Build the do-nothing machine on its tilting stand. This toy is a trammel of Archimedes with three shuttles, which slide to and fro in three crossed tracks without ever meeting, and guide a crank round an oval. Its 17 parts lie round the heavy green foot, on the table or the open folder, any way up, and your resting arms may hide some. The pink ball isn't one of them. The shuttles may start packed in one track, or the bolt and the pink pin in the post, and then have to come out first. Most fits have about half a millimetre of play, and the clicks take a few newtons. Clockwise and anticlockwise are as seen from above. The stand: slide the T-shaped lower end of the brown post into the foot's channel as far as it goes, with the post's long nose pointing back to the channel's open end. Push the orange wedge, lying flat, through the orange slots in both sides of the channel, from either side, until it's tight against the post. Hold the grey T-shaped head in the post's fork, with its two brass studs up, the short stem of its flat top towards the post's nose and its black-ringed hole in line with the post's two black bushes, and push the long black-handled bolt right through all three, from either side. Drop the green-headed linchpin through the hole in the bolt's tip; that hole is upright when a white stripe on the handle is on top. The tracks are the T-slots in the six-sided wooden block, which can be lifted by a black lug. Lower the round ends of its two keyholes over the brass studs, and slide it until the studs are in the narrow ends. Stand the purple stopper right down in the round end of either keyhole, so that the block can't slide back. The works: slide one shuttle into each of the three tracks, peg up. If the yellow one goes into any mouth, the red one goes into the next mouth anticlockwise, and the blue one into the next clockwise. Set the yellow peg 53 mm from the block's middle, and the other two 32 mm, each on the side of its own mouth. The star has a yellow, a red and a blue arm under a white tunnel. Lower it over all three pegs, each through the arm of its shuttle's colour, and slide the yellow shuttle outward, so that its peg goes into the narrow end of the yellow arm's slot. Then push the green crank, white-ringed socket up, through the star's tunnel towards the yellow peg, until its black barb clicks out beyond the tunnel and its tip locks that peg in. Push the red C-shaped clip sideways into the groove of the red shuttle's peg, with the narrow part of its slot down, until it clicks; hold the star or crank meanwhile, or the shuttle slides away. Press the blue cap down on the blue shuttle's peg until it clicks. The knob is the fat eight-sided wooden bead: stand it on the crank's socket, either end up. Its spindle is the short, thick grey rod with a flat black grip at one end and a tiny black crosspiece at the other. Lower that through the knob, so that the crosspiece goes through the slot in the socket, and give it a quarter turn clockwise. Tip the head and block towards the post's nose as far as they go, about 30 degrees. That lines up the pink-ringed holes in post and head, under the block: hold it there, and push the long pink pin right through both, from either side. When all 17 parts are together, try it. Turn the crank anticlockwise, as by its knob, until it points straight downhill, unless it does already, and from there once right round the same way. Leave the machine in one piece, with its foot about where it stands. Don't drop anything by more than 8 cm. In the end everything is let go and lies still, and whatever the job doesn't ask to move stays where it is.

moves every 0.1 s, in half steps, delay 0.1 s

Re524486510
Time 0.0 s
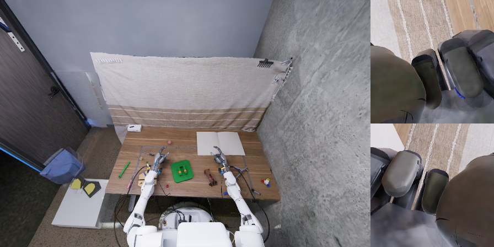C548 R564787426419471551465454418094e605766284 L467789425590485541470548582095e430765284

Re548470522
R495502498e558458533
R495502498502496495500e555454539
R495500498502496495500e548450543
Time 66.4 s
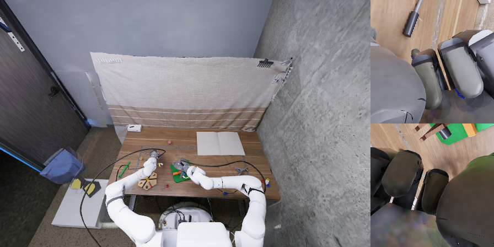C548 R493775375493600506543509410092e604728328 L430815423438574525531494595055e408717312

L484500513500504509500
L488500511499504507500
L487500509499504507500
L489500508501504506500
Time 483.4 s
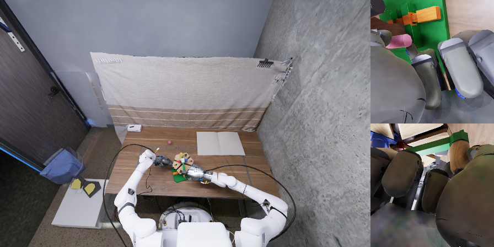C548 R504785368444583505564547439024e631733299 L479802397574545450483584551023e418738310

L494500501
L496500500
hold
hold
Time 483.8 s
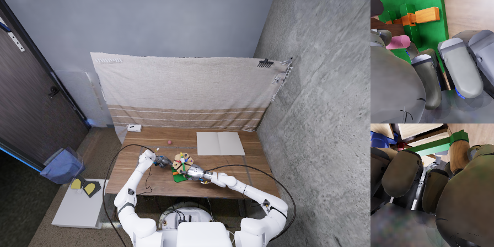C548 R504785368444583505564547439024e631733299 L478802397574545450482584551023e417738310

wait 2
L479498500
L460496497
L449496498503500501500
L452498496
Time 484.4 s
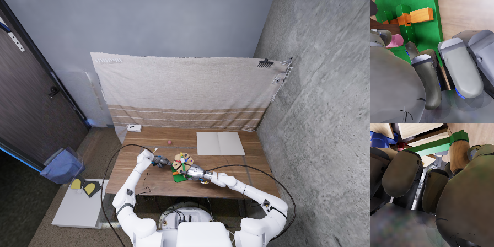C548 R504785368444583505564547439023e631733299 L472801397574546450482584552023e415737308

L471504493511500503509
L484508491518500504509
L501514486526502506505
L507520483532502508500
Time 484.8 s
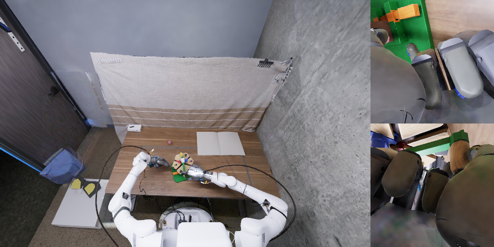C548 R504785368444583505564547439023e631733299 L468802396572554457479576561031e410738301

L514520479536502508500
L513522477536502508500
L512524476534504509500
L512524476534504509500
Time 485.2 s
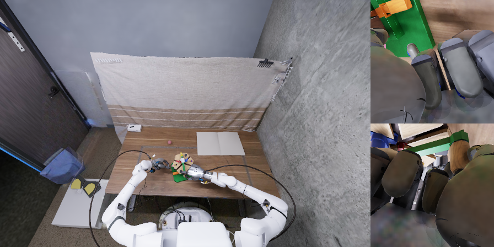C548 R504785368444583505564547439023e631733299 L470805394568568473476556579031e406742288

L513524477534502509500
L512526476534502509500
L512526476534502509500
L512526476533502507500
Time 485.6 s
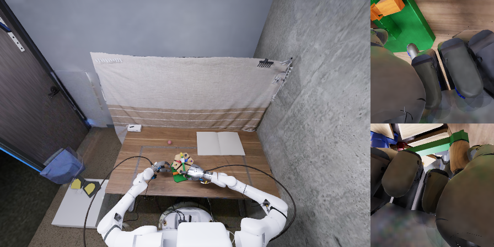C548 R504785368444583505564547439023e631733299 L472809392563577492473531591031e403744277

L512526476533502507500
L512528476532502510500
L513528477530502509500
L517528477526504506500
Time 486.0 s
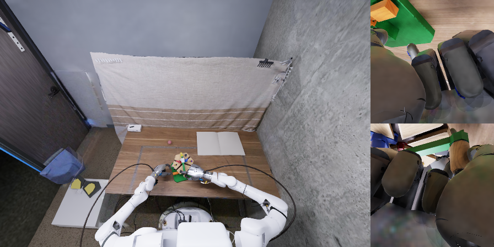C548 R504785368444583505564547439023e631733299 L473812389557581511473505596031e403746269

L521534484517502502500
L522538490510500502500
L518528495
L516520500
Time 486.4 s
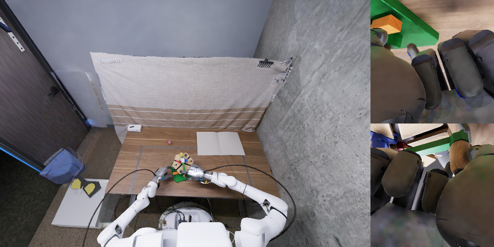C548 R504785368444583505564547439023e631733299 L476817387556581518474496596031e405750267

L514516504
L515516503
L514516501
L513514502
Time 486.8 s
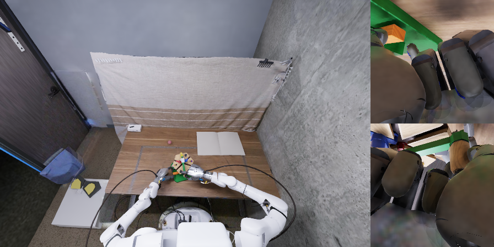C548 R504785368444583505564547439023e631733299 L478820388556581519474496596031e407752268

L513512502
L513512502
L513510502
L507506501
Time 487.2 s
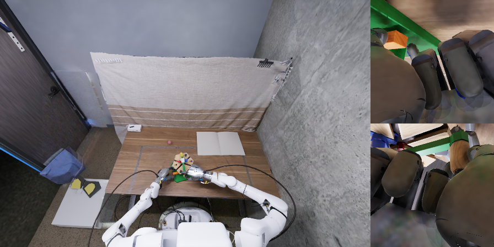C548 R504785368444583505564547439023e631733299 L480822388556581519473496596031e409754269

L504502500
hold
L504500500
L504500500
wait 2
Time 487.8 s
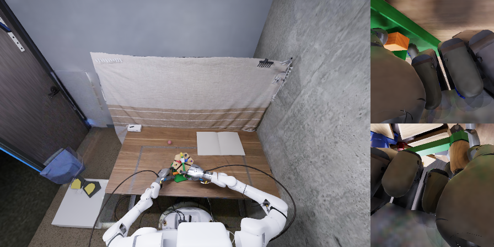C548 R504785368444583505564547439023e631733299 L480823388556581519474496596031e409754269

hold
hold
L500500500500500500467
L500500500500500500467
L496500502500500500485
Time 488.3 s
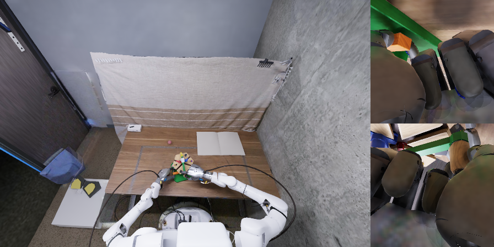C548 R504785368444583505564547439023e631733299 L481823388556581518474496596018e409754269

L496500502500500500485
L498500501500500500485
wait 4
L501500502
L503500501
L505500502
L506500503
L509500504
L511500503
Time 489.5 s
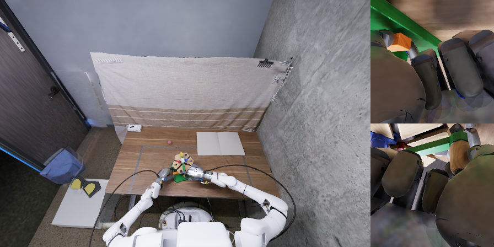C548 R504785368444583505564547439023e631733299 L481823388556581518474496597018e409754269

L511500503
L510498502
L509498500
L509498500
L509500500
L509500500
L509498500
L509498500
L509500500
L509500500
L509498500
L509498500
L509500500
L509500500500500500518
L509498500500500500518
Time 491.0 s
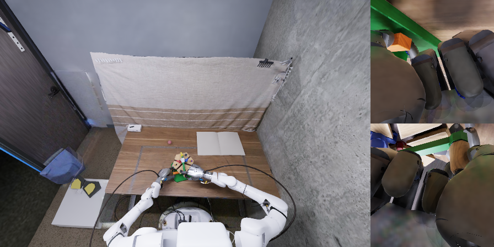C548 R504785368444583505564547439023e631733299 L481823389556581519474496596018e410754269

L509498500499500498515
L510498497
L510500497
L505500497
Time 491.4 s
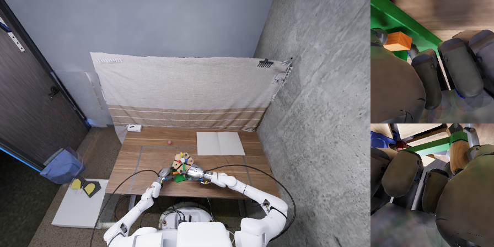C548 R504785368444583505564547439023e631733299 L482823389556581519474496596032e410755269

L503502496
L503500496
hold
hold
hold
